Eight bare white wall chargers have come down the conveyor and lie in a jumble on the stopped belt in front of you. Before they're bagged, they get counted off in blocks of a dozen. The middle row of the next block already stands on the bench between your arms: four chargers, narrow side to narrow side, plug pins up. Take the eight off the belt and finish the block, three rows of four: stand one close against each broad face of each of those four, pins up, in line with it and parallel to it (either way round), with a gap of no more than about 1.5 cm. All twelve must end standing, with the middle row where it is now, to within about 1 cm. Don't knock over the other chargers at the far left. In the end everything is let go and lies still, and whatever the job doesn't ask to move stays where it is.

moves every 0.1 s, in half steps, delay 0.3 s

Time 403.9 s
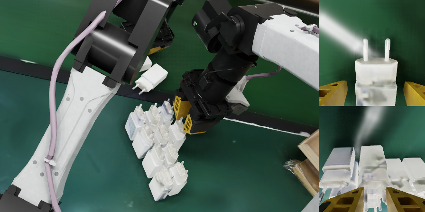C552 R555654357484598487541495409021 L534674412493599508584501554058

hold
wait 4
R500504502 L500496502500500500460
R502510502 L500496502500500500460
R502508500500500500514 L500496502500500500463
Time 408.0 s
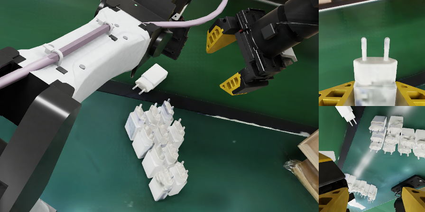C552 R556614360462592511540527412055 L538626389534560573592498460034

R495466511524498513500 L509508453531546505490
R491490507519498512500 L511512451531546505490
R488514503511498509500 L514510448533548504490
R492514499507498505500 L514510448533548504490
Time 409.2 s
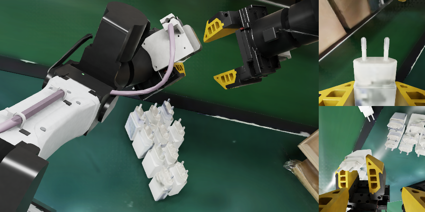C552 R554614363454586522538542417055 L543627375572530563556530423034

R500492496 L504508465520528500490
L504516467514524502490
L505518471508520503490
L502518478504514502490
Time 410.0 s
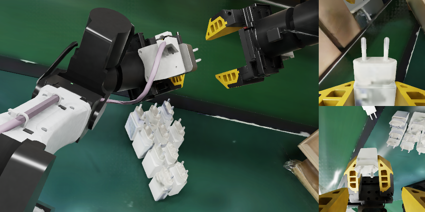C552 R554612362453585524537544418055 L545627370582521553541543420034

L499510490
L499502494
hold
hold
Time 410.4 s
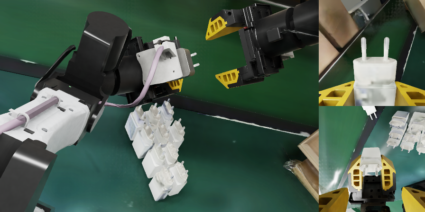C552 R554612362453585524537544418055 L545628369583521551539543419034

hold
hold
R492512505497496506500
R483524508493494513500
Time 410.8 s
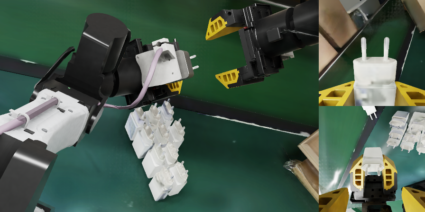C552 R554612362453585524537544418055 L545629369584521550538543418034

R487524506491494513500
R486526504488490515500
R487526509488490517500
R487532513488488517500
R489530511488488515500
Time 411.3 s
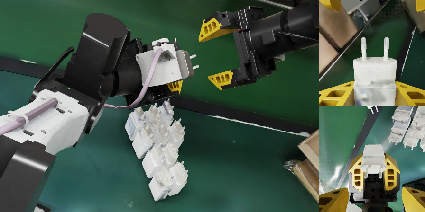C552 R551613362447582522537545419055 L545629368584521551538543418034

R495522509491492511500
R495518509495494509500
R493520509496496504500
R493524509
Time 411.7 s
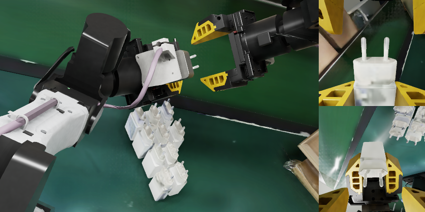C552 R550616363441579515537544418055 L545629368584521551538543418034

R497522508
R497520508
R499518508
R499518506
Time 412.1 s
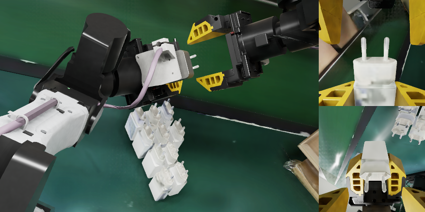C552 R548618364437577514537545419055 L545629368584521551538543418034

R498516504
R498516504
R498514504
R498514504
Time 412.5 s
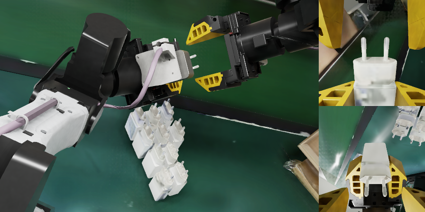C552 R548618364437577514537545419055 L545628368584521551538543418034

R500512504
R500508502
hold
hold
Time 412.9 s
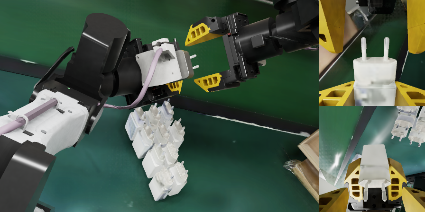C552 R548620364438577513537544418055 L545628368584521551538543418034

hold
hold
R502500502500500502460
R502500502500500502460
R500500500500498502465 L500500500500500500519
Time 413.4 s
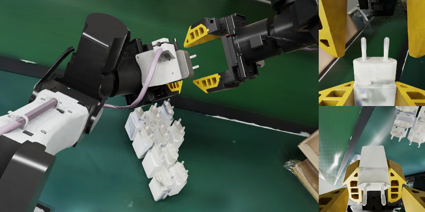C552 R548620364437577512537543418055 L545628368584521551538543418034

R500500500500500502479 L500500500500500500519
R500500500500500502479 L500500500500500500516
R502498502500500500479
R502496502
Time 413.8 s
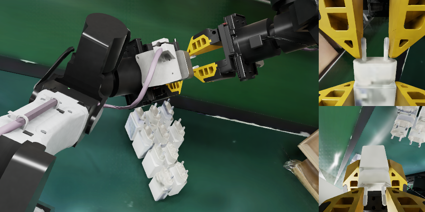C552 R547621364437577512537543418021 L545628368584521551538543418043

R502496504
R502494502 L494494497
R502494502 L489486493502500500500
R500494502 L472470483500500500500
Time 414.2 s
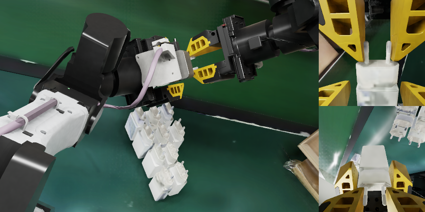C552 R547621364437577511537543418021 L545628368584521551538543419051

R500494502 L461460474500498500500
R506486501502500498490 L468456483492494503500
R512478501503502494490 L480456498485490506500
R529460493502502486490 L499472528479484508500
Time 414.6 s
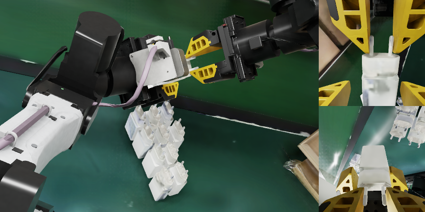C552 R548621364437577511537543418021 L540627367582523553541542419051

R546450483500504478490 L508484551477478509500
R541458491504504481490 L509496547481480506500
R549472487506504479490 L513508547477480507500
R561484469499504476490 L515510549475480507500
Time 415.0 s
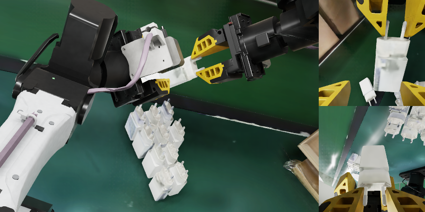C552 R550617361440579508539538416021 L537624367577532555544534417051

R563482467499504476490 L517508548477482507500
R565490467503504475490 L516510551477480507506
R568500460503504473490 L518514552475480507506
R566508458501504474490 L518512550479482506500
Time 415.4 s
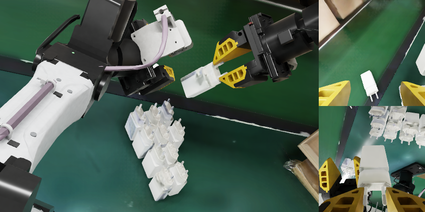C552 R558614357448585504540529413021 L538628374569544557551526418051

R562534459497502472490 L517516548479480506500
R560558459491502473490 L519518548477480507500
R558570459489502471490 L521518548477480507500
R539576468489504473490 L519522548479482506500
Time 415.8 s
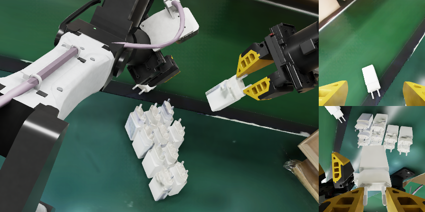C552 R567613352457590505540524412021 L539632381561555557557519420057

R520582480491504473490 L519524546479482506500
R508588485489504473490 L519528546477482507500
R506566485490506479490 L518518534484486504500
R499566488492506481490 L518520532484486504500
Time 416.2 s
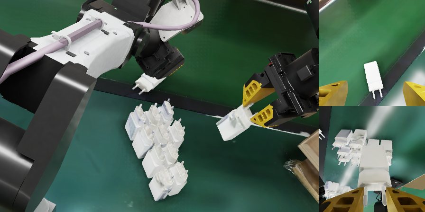C552 R573624346466594498541513410021 L541637388552565555564512424057

R489574495494506483490 L519526530480486504500
R483588492490506483490 L522534536477484507500
R493566489490508485490 L519526526482488504500
R499546488492508487490 L519532522482486504500
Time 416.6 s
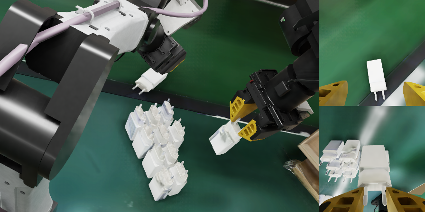C552 R572635346473596495542507409021 L542642393545573551569507428057

R501530492497506488490 L518536520480486504500
R501528494497504490490 L520544520479486506500
R503524494497502490490 L517532512484490504500
R505520493497502490490 L517524510490492503500
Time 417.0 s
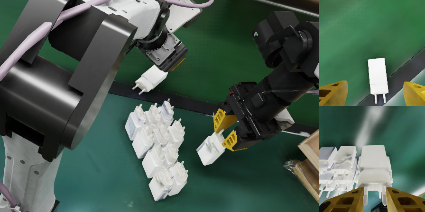C552 R569643346476597492541503409021 L542648397539580546574503433057

R505516491499502490490 L517518510492492501500
R505516493499502492490 L519522510492494501500
R505516493499502492490 L517526506492494501500
R505514493499502492490 L519524506492496501500
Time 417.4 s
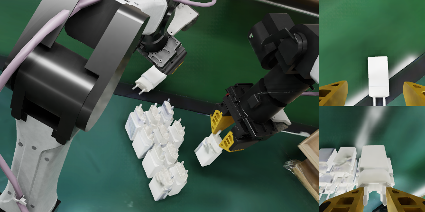C552 R569645346476597492540502408021 L543654398534584541577500437057

R505510493499502492490 L519520506494496501500
R504506498 L519514506
R504502500 L519512508
L519514508
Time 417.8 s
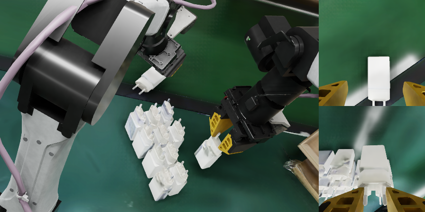C552 R569646345479597491540501408021 L543657398532586539579498439057

L519512508
L519510504
L517506504
L517506504
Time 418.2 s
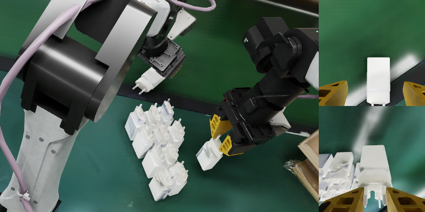C552 R570647345481598492539500408021 L543659399532586539580498440057

L517506504
L517506504
L514504502
L508498503
L504496504
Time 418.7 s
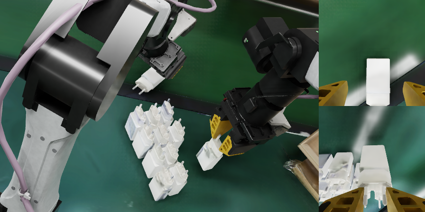C552 R570647345481598492539500408021 L544660399532587539580498440057

hold
hold
hold
hold
